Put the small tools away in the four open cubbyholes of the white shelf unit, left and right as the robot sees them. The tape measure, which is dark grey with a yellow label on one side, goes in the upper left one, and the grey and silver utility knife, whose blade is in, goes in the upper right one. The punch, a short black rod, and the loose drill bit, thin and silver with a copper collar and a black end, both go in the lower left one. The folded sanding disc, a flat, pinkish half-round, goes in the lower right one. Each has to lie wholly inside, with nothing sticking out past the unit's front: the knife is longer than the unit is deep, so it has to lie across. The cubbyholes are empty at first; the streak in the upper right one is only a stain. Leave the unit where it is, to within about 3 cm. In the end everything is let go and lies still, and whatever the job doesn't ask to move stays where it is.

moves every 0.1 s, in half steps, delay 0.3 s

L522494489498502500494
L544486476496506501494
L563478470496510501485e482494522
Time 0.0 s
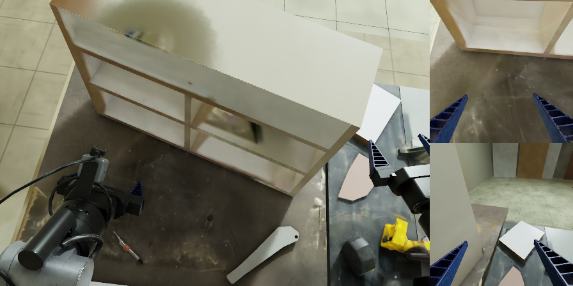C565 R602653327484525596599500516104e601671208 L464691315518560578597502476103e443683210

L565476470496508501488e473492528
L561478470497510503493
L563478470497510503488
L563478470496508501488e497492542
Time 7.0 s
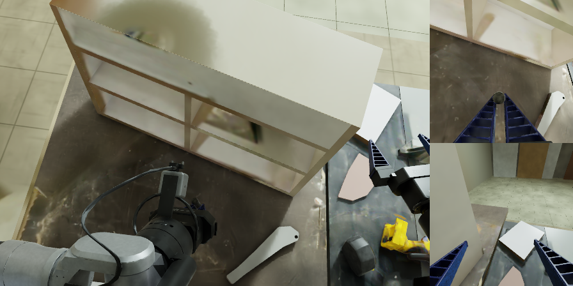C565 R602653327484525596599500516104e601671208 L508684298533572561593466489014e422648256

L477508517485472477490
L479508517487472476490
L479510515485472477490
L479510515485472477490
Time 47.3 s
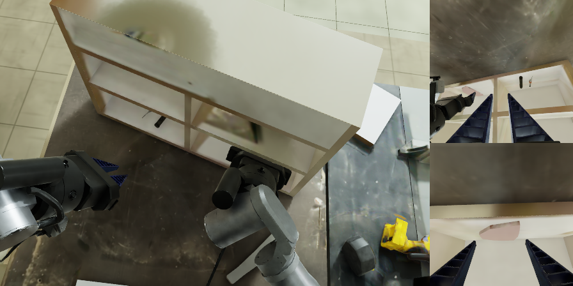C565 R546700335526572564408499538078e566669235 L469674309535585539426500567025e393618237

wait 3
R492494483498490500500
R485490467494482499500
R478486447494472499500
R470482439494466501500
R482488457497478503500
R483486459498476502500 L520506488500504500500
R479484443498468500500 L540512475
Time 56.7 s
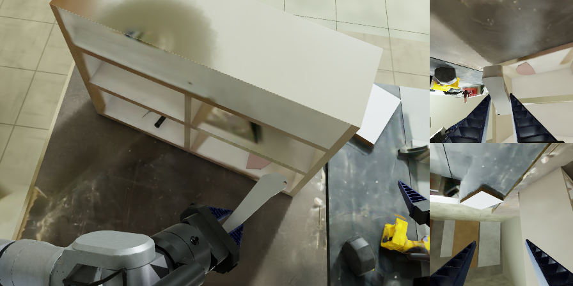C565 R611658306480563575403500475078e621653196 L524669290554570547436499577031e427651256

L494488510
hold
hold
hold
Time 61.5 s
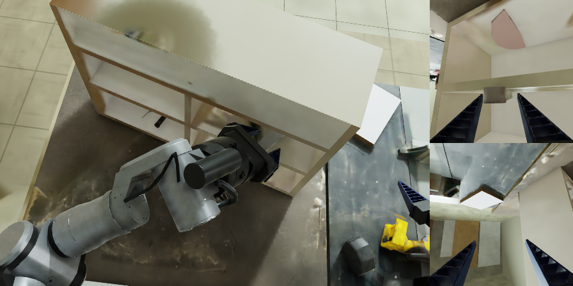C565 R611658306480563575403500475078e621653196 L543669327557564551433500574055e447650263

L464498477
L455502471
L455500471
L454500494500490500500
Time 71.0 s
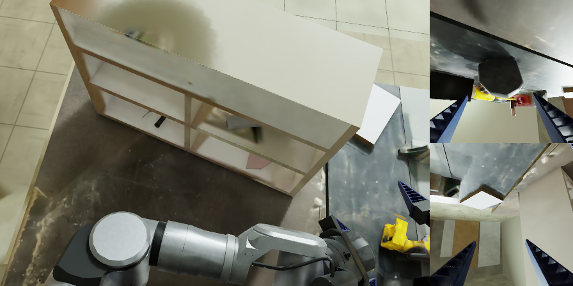C565 R611658306480563575403500475078e621653196 L594693274565574518466507594103e480637264

L504514499502500498500
L503516497
L503516495
L503512497e506496499
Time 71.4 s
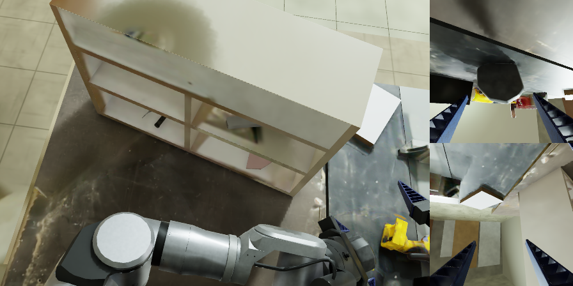C565 R611658306480563575403500475078e621653196 L595695275566573519466506594103e481636264

L502514500e506496499
L502512500
L504512499
Re500502500 L503508497e506496499
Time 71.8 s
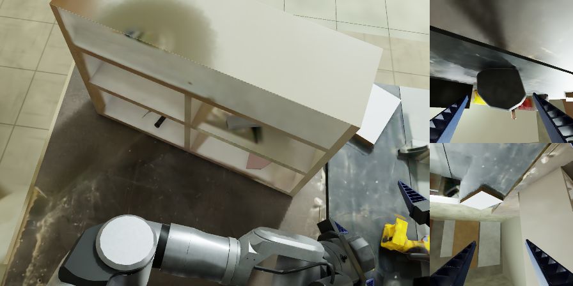C565 R611658306480563575403500475078e621653196 L595698274566573519466506594103e481637264

L502510498
Re500500498 L502506500e504490501
L502508500
Re500500498 L502506500e504492501
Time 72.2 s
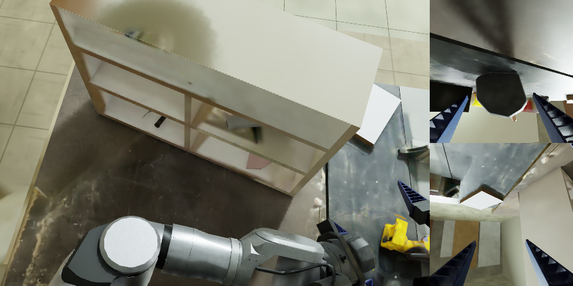C565 R610658306480563575403500475078e621653196 L596700274566573519466506594103e482637263

L502508498
Re500500498 L502506498e504494499
L503508497
Re500500498 L502504500e504496499
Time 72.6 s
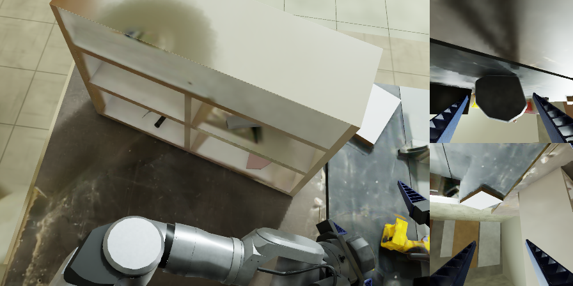C565 R610658306480563575403500475078e621653197 L596701275566573519466506594103e483636263

L502504498
hold
hold
hold
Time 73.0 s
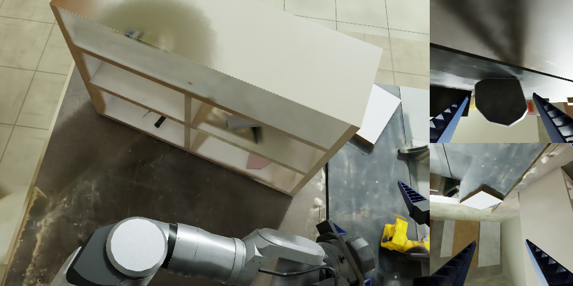C565 R610658307480563575403500475078e621653197 L596702274566573519466506594103e484635263

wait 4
L500500500500500500460
L500500500500500500460
L500500500500500500460
L500500500500500500460
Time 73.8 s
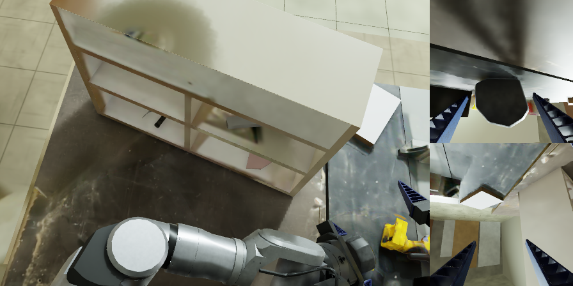C565 R611658306480563575403500475078e621653196 L596702274566573519466506594090e484635263

L500500500500500500460
L500500500500500500460
hold
hold
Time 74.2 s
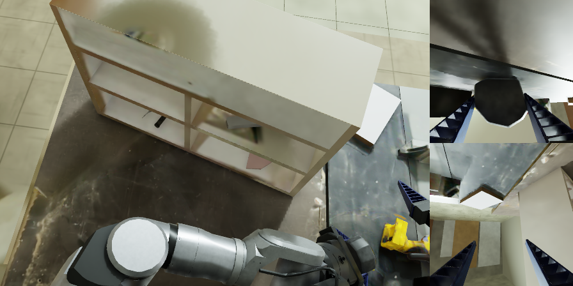C565 R611658306480563575403500475078e621653196 L596702274566573519466506594075e484634264

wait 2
L498470502
L495442503
L475428518502496500490
L455436526500492502490e452490523
L444456533498488502490e445508518
L443470529498488498490
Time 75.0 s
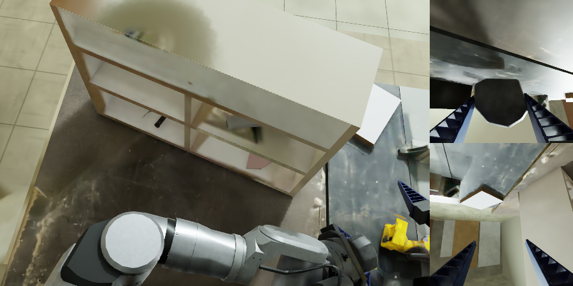C565 R610658306480563575403500475078e621653196 L593694276565574520465506593075e480632266

L439478532500488502490
L460484521500492502490
L461482519500494500490e464524502
L449480527498490500490e453532500
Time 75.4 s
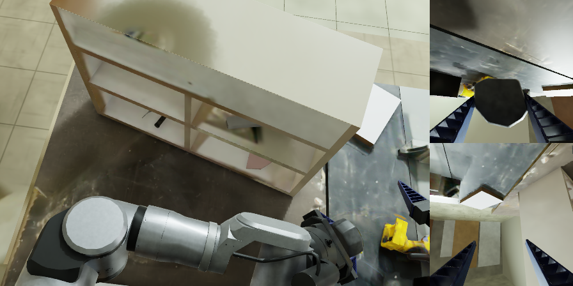C565 R610658306480563575403500475078e621653196 L580688283561575525456505590075e471631269

L438480536498486500490
L460482523500492500490
L460484523500492500490
L447480528500490500490e458520497
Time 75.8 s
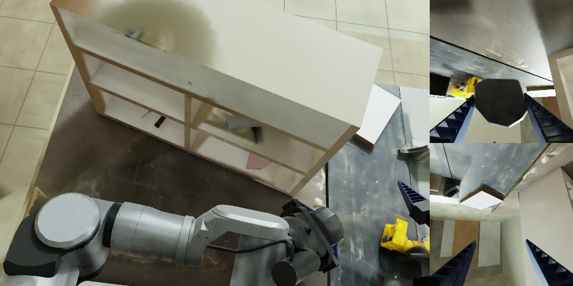C565 R610658306480563575403500475078e621653196 L570685288558576529450505586075e462634270

L436478536500488502490e452526494
L460484521500492500490
L460484523502492500490
L447482528502490500490
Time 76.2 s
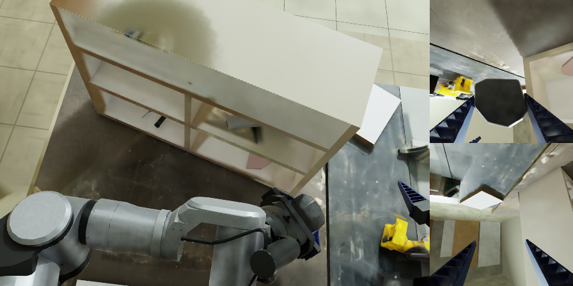C565 R610658306480563575403500475078e621653196 L560683293554577533444504583075e454634270

L435478539500486500490e453512492
L458484523500492500490e474520491
L460484523500492498490
L447480530502488500490
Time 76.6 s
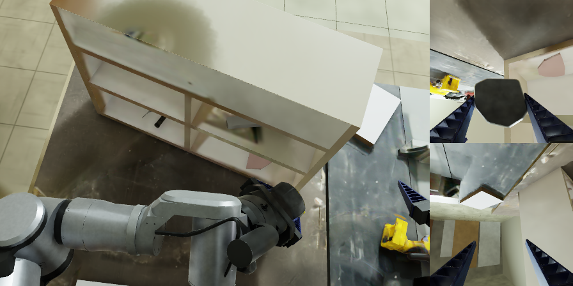C565 R610658306480563575403500475078e621653196 L549680299551578537438503579075e447636269

L435478539502486502490
L458484523502492500490e474510491
L456484524502492500490e473516487
L449482527502490498490
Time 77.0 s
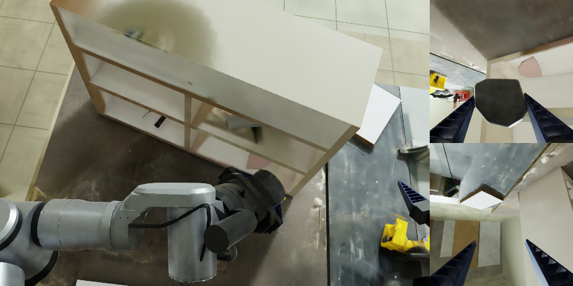C565 R610658306480563575403500475078e621653196 L539677304548578541433503574075e440637268

L437478538502486500490
L458484523502492500490
L458482523502492500490
L447482528502490500490
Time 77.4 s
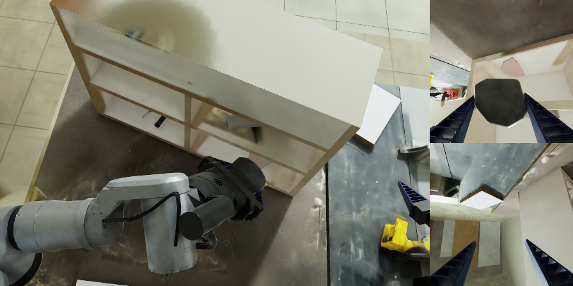C565 R610658306480563575403500475078e621653196 L528675310544578545427502569075e433637266

L435478539504486499490e464506483
L458484523502492500490e479512486
L456484524502492498490
L445482530504490499490
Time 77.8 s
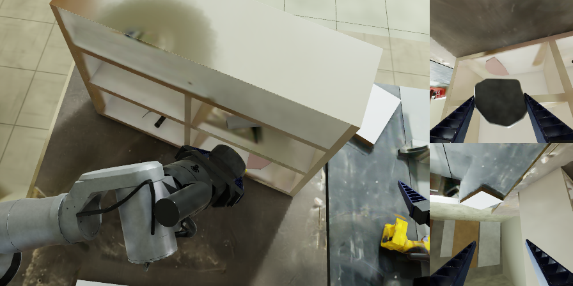C565 R610658306480563575403500475078e621653196 L518672315541577548423501564075e426636264

L433480539504486499490
L458482523504492499490
L456482526504492499490
L447482530503490497490
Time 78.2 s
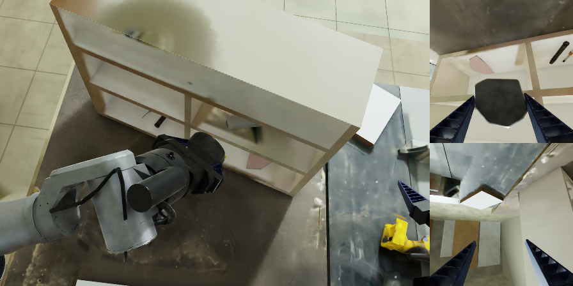C565 R610658306480563575403500475078e621653196 L507670321538577552419501558075e421636261

L435478539503486497490e471500482
L455484526502490500490e485504487
L454484524504490499490
L443482531504490499490
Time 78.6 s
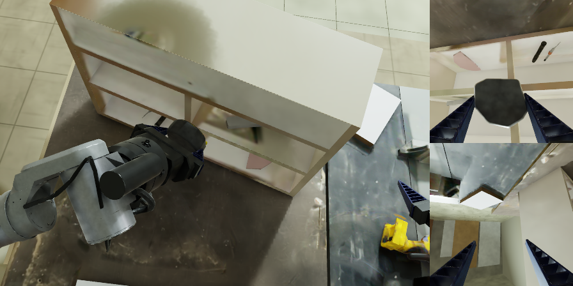C565 R610658306480563575403500475078e621653196 L497667326535575556415500552075e415634258

L434478537504488499490
L456482526503492497490
L460486531503492497490
L452486543503490497490
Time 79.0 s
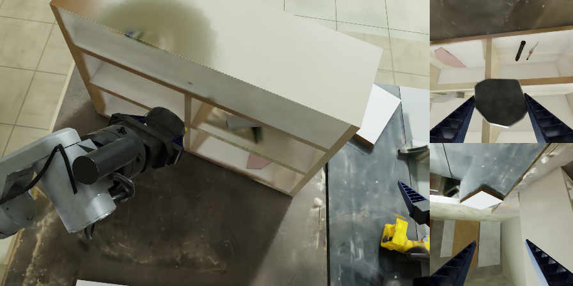C565 R610658306480563575403500475078e621653196 L486664332530574560411500546075e411633255

L452484545504488499490e497504497
L482490549504494499490e519512512
L506498554
L511498553
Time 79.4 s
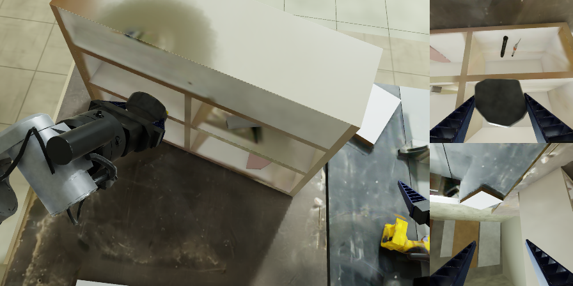C565 R610658306480563575403500475078e621653196 L478662339527573563408500540075e410632254

L508498537
L508498529
L508500527
L509502523
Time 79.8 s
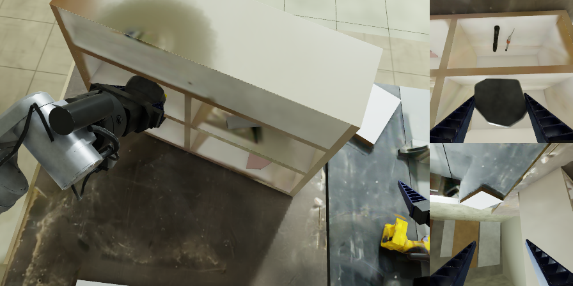C565 R610658306480563575403500475078e621653196 L479663348527572563408500540075e414634257

L506500519
L507500515
L505498513
L507498513
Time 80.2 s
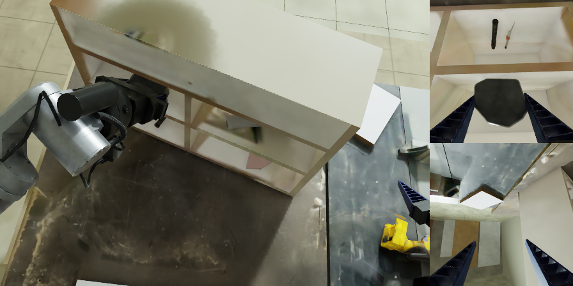C565 R610658306480563575403500475078e621653196 L480664352527572563408500539075e418634259

L505500513
L505500513
L504500507
hold
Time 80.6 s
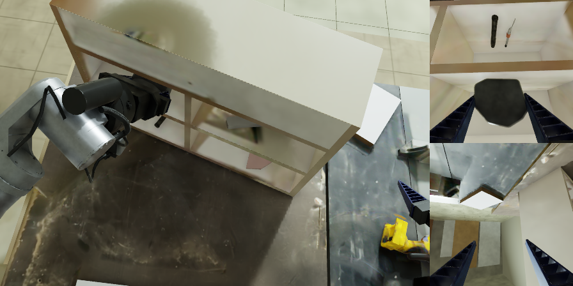C565 R610658306480563575403500475078e621653196 L482665355527572564408500539075e419634261

hold
hold
hold
L500500500500498500516
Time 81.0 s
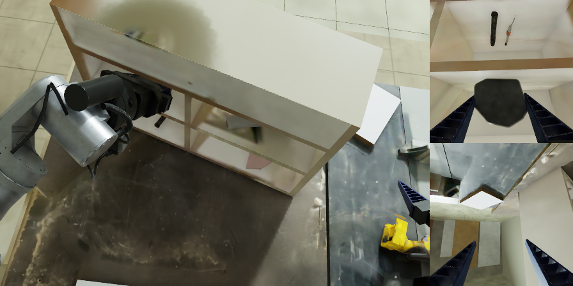C565 R610658306480563575403500475078e621653196 L482665356527572564408500539075e420634261

L500500500500498500516
L500500500500500500514
hold
hold
hold
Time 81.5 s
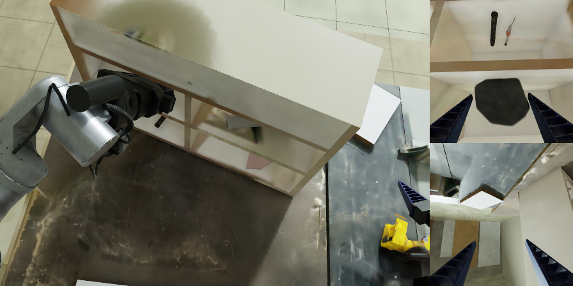C565 R610658306480563575403500475078e621653196 L482665356527572564408500539089e420634261

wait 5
L491492479
L483486459
L475484442
L473486434
L477486442
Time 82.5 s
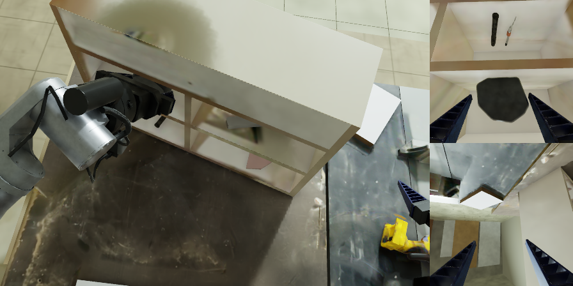C565 R610658306480563575403500475078e621653196 L480663352527572564408500539090e417634259

L471472441
L459456435e455486461
L450440441e457478460
L452434447
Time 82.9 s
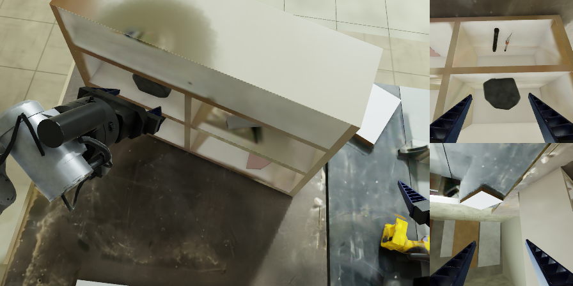C565 R610658306480563575403500475078e621653196 L475659340527572564408501539090e408631252

L457440460
L464452467
L480476482
L491492496
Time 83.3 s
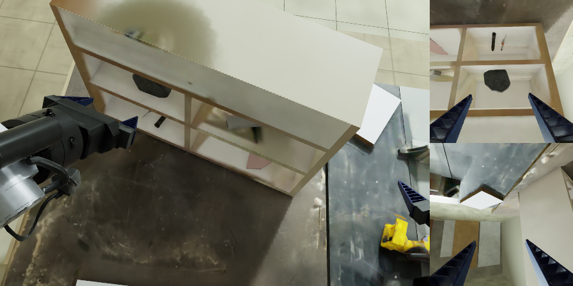C565 R610658306480563575403500475078e621653196 L466646329527572564408500539090e400626245

L498504498
hold
hold
hold
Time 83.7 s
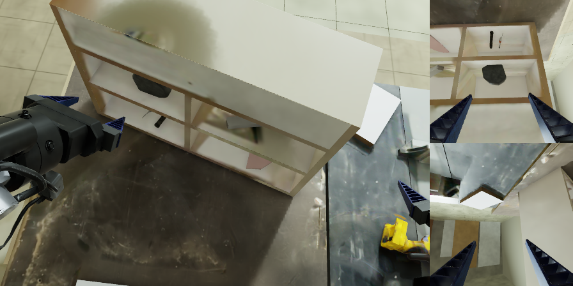C565 R610658306480563575403500475078e621653196 L463643327527572564408500539090e397623243

hold
hold
hold
hold
